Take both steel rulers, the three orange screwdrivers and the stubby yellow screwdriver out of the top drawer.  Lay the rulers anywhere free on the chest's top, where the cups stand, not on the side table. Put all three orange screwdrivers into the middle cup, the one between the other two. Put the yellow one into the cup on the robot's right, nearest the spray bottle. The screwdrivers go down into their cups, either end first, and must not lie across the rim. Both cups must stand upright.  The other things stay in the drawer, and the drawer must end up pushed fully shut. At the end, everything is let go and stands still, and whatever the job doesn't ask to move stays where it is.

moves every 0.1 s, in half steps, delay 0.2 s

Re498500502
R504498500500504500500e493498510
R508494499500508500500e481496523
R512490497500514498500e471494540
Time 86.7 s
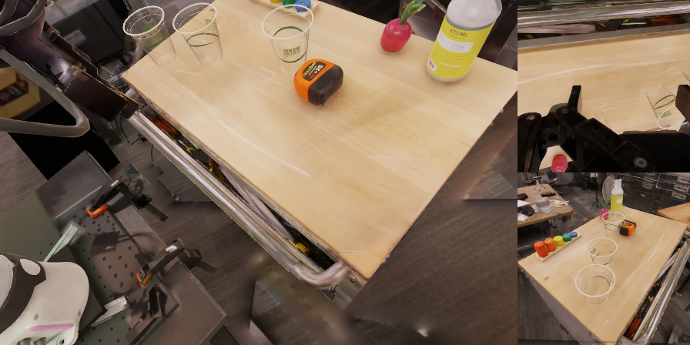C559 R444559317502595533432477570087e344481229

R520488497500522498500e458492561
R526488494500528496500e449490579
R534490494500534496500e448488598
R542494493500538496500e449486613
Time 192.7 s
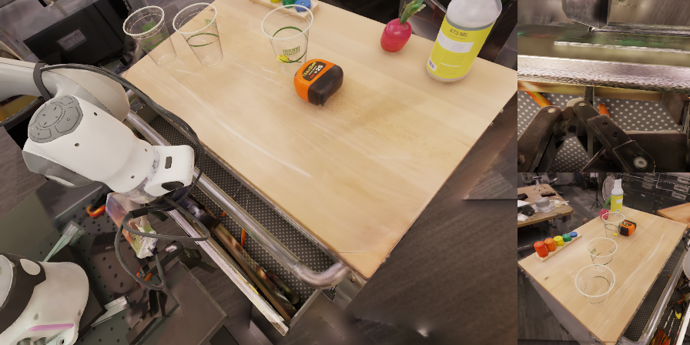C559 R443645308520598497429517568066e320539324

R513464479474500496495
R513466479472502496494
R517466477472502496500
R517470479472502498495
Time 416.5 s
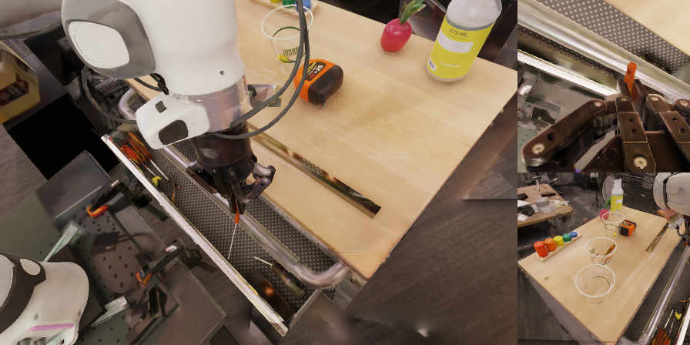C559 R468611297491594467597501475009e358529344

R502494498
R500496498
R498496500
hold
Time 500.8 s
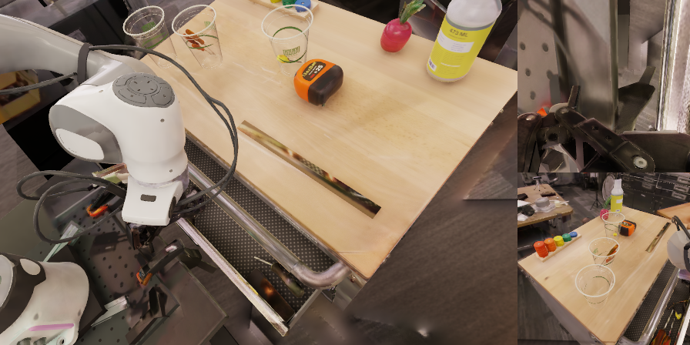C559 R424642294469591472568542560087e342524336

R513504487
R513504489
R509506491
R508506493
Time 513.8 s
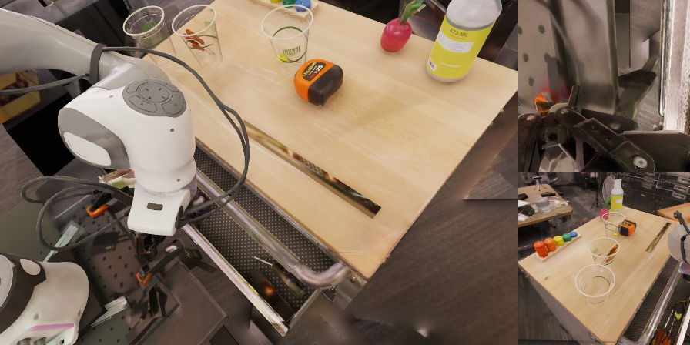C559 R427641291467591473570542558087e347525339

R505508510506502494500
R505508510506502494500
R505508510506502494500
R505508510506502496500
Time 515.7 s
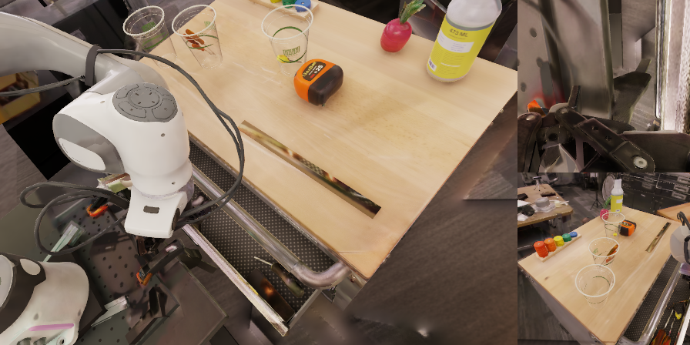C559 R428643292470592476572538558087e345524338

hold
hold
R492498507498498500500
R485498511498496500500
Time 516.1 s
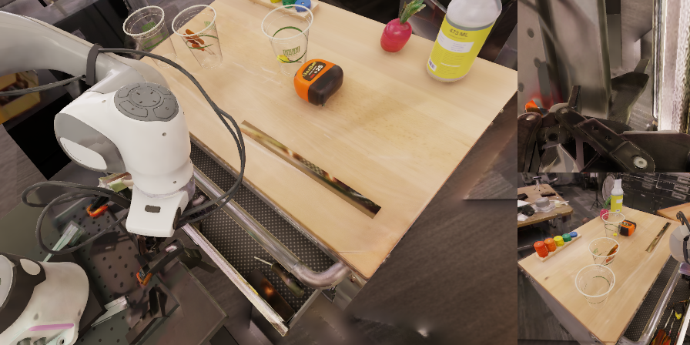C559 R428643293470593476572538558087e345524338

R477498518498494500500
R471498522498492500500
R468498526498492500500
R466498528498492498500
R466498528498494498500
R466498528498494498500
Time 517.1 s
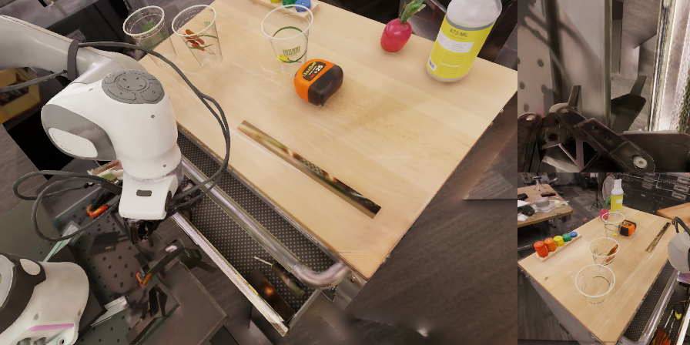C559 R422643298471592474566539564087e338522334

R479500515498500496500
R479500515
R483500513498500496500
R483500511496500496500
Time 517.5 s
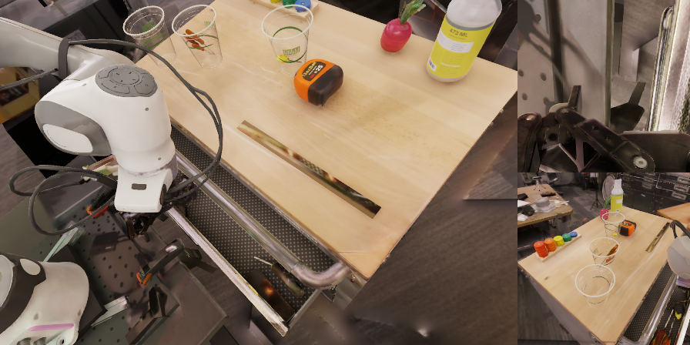C559 R420643301471592474565539566087e335521332

R485502509494500498500
R486502505494502498500
R488502503
R490502503
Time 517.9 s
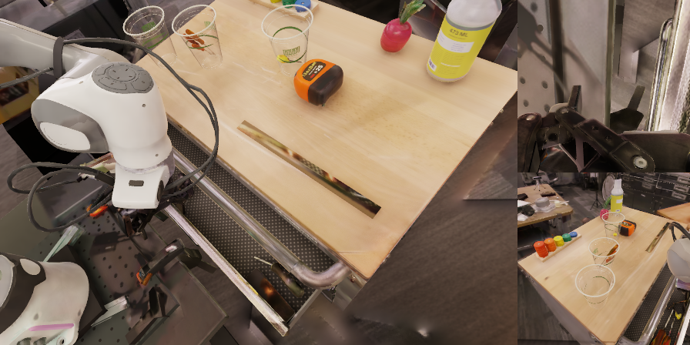C559 R418643302471592473564539566087e334520331

R490502503
R490502503
R490502501
R494502500
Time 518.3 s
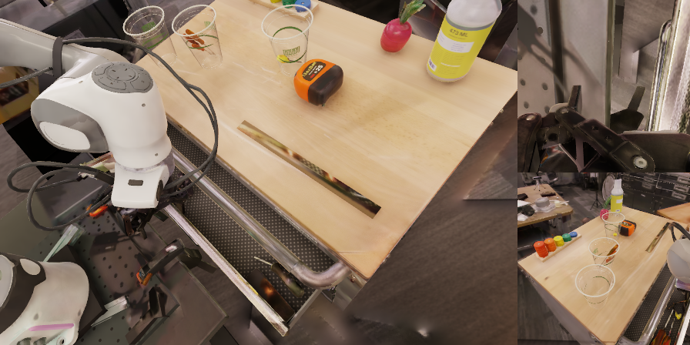C559 R418643302471592473564539566087e333520330

R498500496
R502498494
R503498492
R504498494
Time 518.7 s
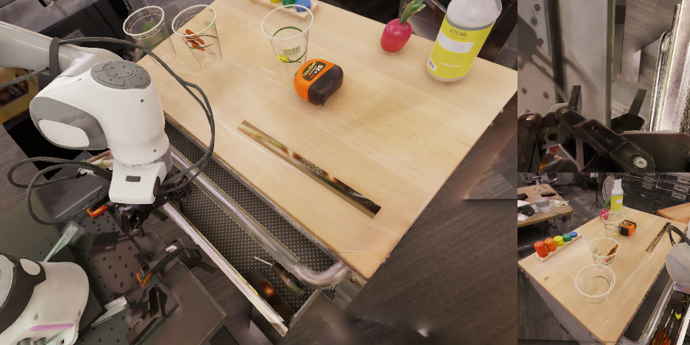C559 R416643303472592472565540565087e332520329

R504500494
R504500494
R502500496
R502500496
R502500496
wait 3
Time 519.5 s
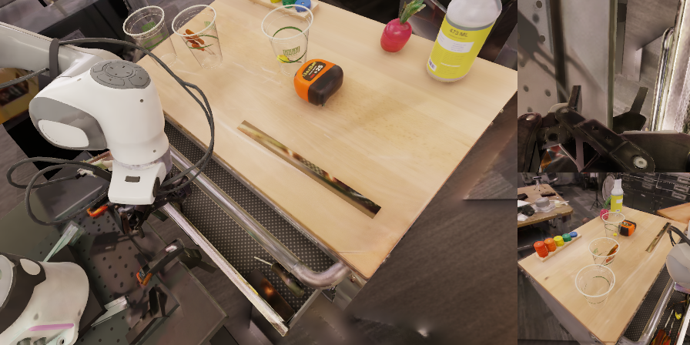C559 R417643302472592471565540565087e332520329

R500500498
R498498498498498502500
R496498496
R494498496496498504500
R492498497496498506500
R490496497494500506500
R490498499495500508500
R488498501497500508500
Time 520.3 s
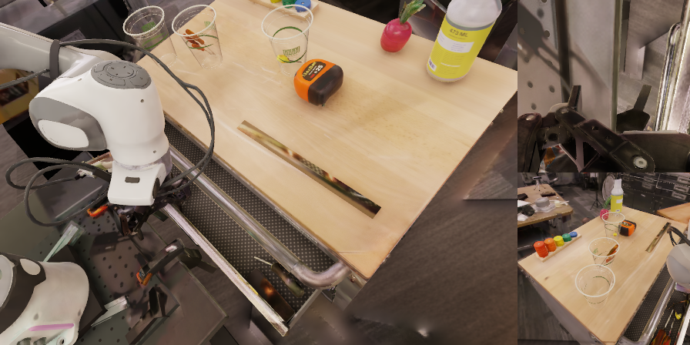C559 R417643301472591469564542564087e332520329

R486498503497502508500
R486500503499502508500
R486500503498502506500
R486500503498502506500
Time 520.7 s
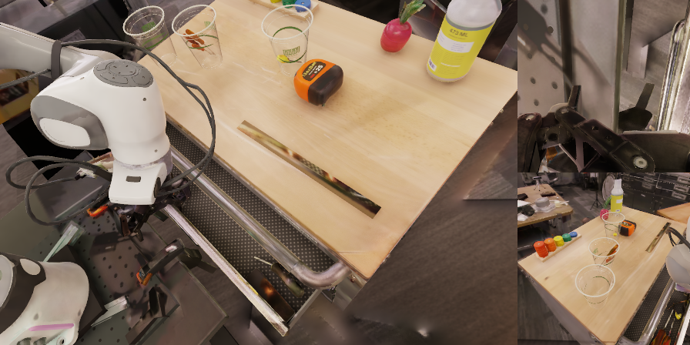C559 R417642301471590468563543564087e333520330

R486500503498502506500
R486500503498502506500
R486500503498502506500
R486500503498502506500
R486500503
R488500501
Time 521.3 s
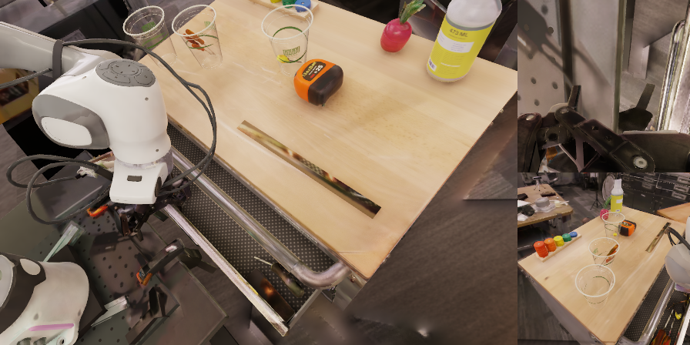C559 R417642301470590468563544564087e333520330

R490500499
R492500499
R492500499
R492500499
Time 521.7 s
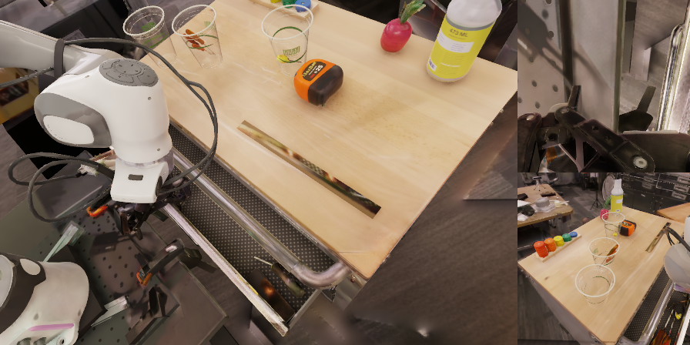C559 R416642301469589468563545563087e334520330

R494500496
R498500496
R500500496
R504500494502500500500
R509500489
R513500485
R519502481
R522502475
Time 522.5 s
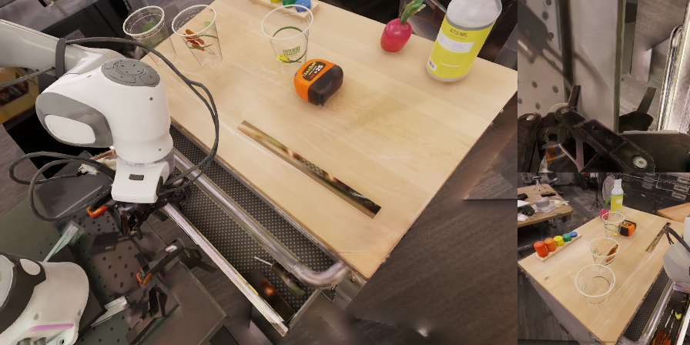C559 R416642301468589468563545563087e334520331

R526502470
R532500466
R534500464
R536500462498496496500
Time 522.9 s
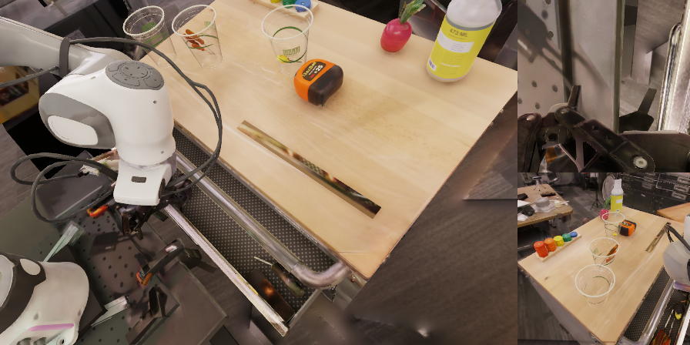C559 R416642301467589469563546563087e336520332

R532500466498494496500
R534500464498494494500
R534500462498494494500
R534500464498494494500
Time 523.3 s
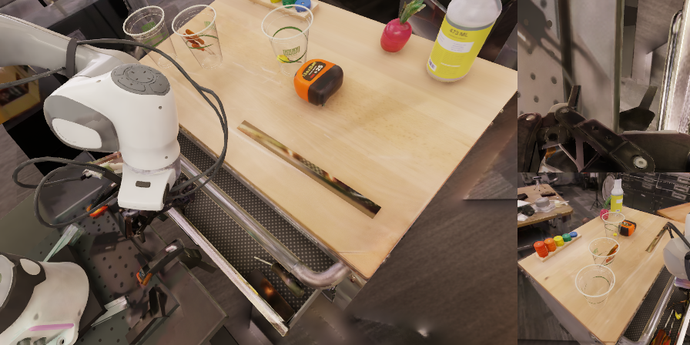C559 R418642300465589470563546562087e338521334

R530500466498494494500
R528500470498494494500
R524500472496494494500
R524500474496494494500
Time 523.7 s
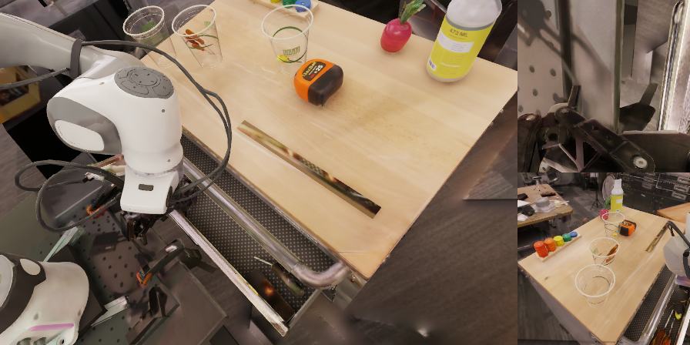C559 R419642298465589470563546562087e340521335

R522500475496494494500
R522502475498494494500
R517502479498496494500
R513502485498496494500
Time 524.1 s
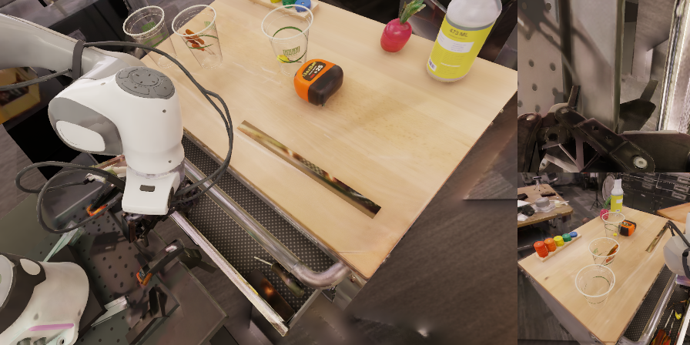C559 R420642297466589469563546563087e340522335

R509502487
R505502492
R504502494
R502500496
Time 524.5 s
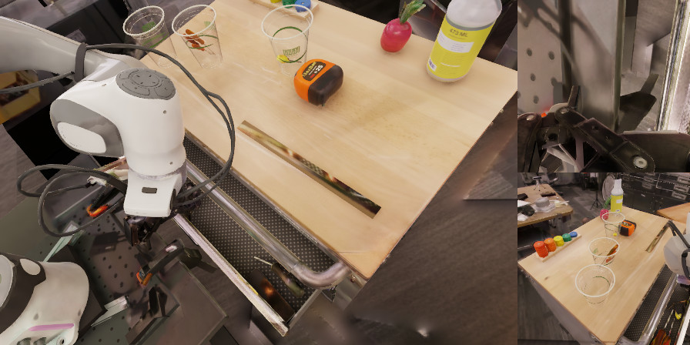C559 R422642296467589468563546563087e340524335

hold
hold
hold
hold
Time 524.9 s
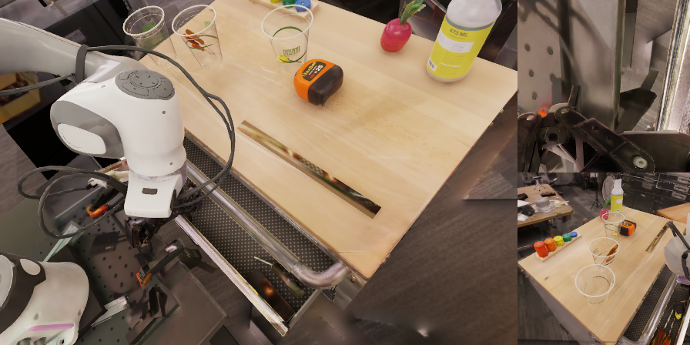C559 R423643295469589467563545563087e340524336

R500500498
R504500496
R505500492
R507500490502502500500
R511500489
R511500487
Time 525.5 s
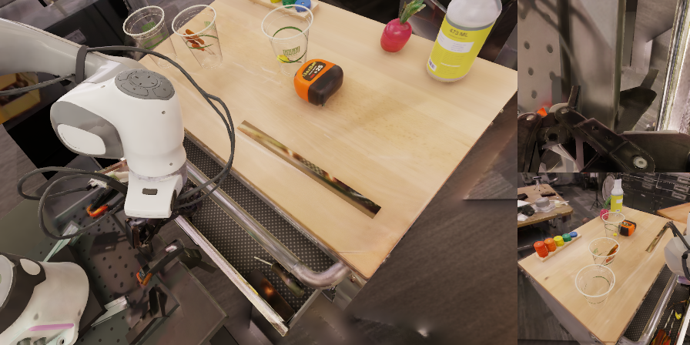C559 R423643295469589467563545564087e340524336

R513500487
R513500487
R513500487
R513500487
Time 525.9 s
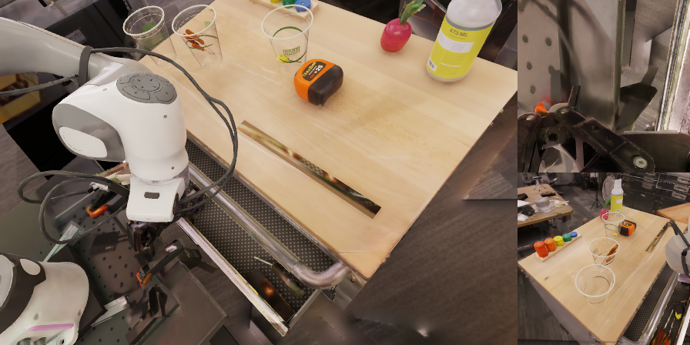C559 R424643293469590468563545564087e341525336

R513500487
R513500487
R513500487
R513500485
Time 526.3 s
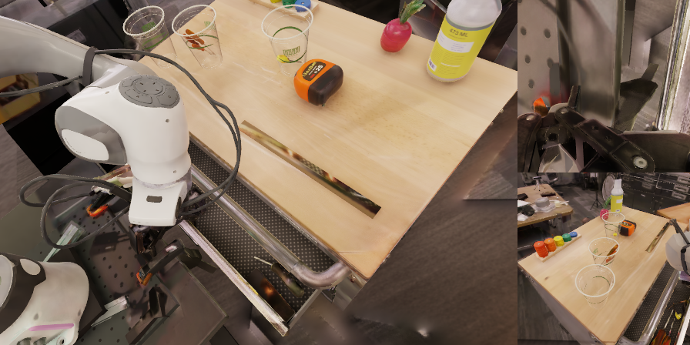C559 R425643292469590469563544564087e343525337

R513498485
R513498485
R513498485
R513498485
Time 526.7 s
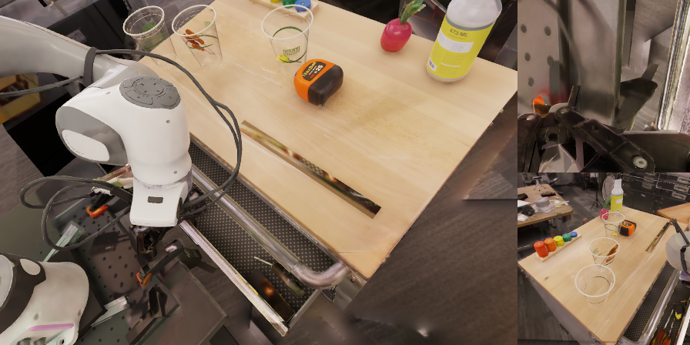C559 R425643292469590469562544565087e343525337

R513498485
R513498485
R513498485
R513498485
R513498485
R513498485
R513498485
R513498485
R513498485
R513498485
R513498489500502498500
R511498491
R512496493502502496500
R512494495502502496500
R512492495502502494500
R512490497504502494500
R512488499504502494500
R514484499504502494500
R514482501503502492500
R514480501503502492500
R514478501505502492500
R516476501505504492500
R516474503506504494500
R516474503504504494500
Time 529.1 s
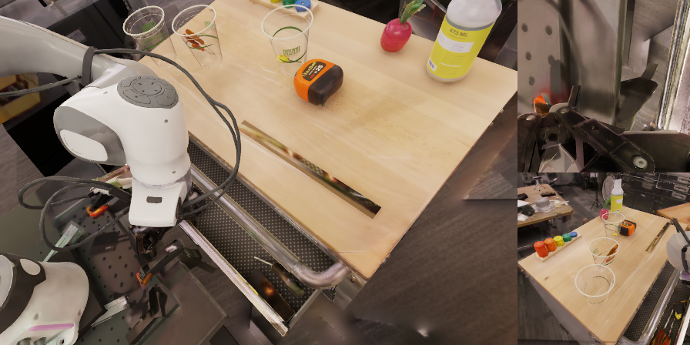C559 R425642292470590469562543565087e342525337

R516474503504504494500
R518474503504502494500
R518476503504502494500
R518478503504502494500
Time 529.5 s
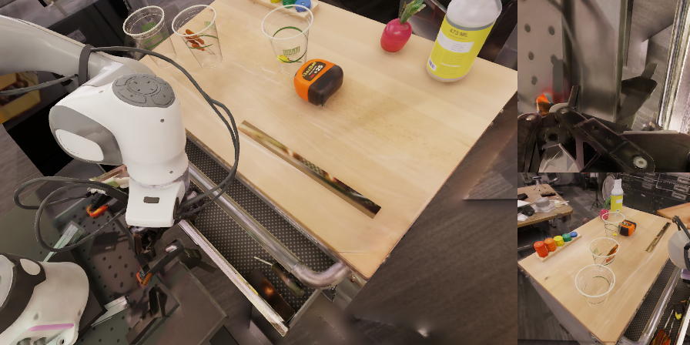C559 R425641292470590470563543565087e342524337

R516480503502502494500
R516480503502502494500
R516480503502502494500
R516482503502502494500
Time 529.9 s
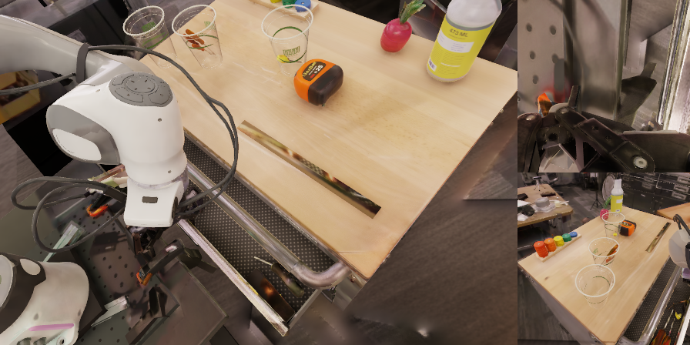C559 R425641292470591470563542565087e341524336

R518482503
R518482503
R518482503
R518482503
R518482503
R518482503
R518482503
R518482503
R518482505
R520482505
R520482507
R523482509
R523480509
R525480510
R525480510
R525482510
R525482508
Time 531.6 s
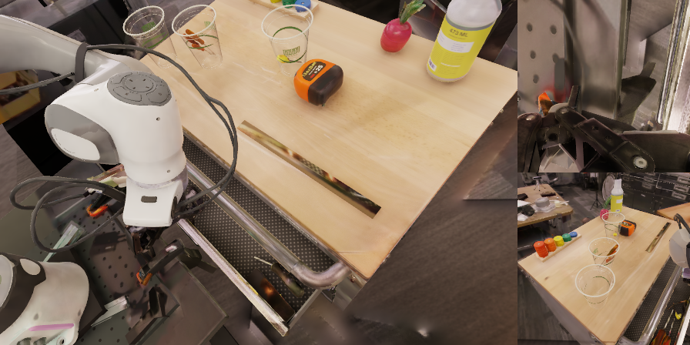C559 R426640292471591471563542566087e341524336

R523482509
R523482509
R523482509
R523482509
R523482509
R523482509
R523482509
R523482509
R523482509
R523482509
R523482509
R523482509
R523482509
R523482509
R525480510
R527478512
R527478512
R527476514
R529476514
R529476514
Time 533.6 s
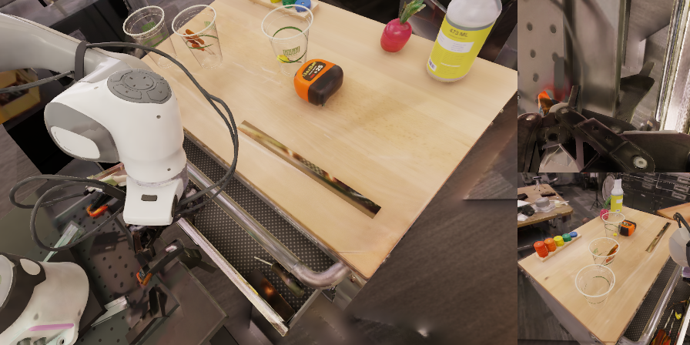C559 R426640293470591471563542566087e341524336

R529476514
R529476514502504494500
R529476514502504494500
R529476514502502494500
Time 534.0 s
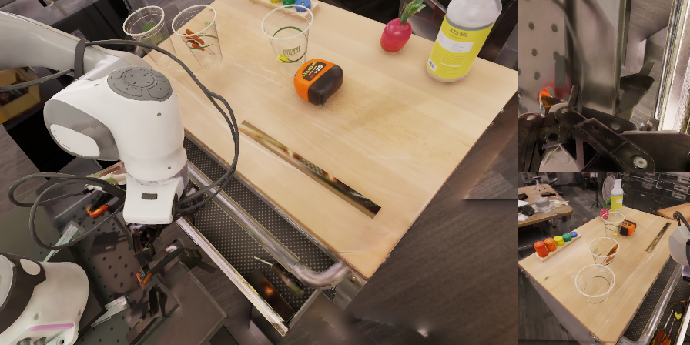C559 R426639293470591471563542566087e341523336

R529478514502502494500
R529480514500502494500
R527482512500502494500
R527482512500502494500
